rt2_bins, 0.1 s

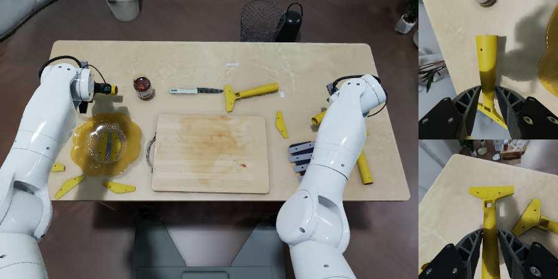R 605 -376 65, 39 -26 -88, -81 -55 -20, 25. L 621 413 68, 46 24 -85, -88 1 -48, 24. Camera 154 11 851, 38 1 -93, 6 -100 2

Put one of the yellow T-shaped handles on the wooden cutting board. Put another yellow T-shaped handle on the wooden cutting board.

0 122 133 131 126 134 139 209 123 122 131 128 131 120 209
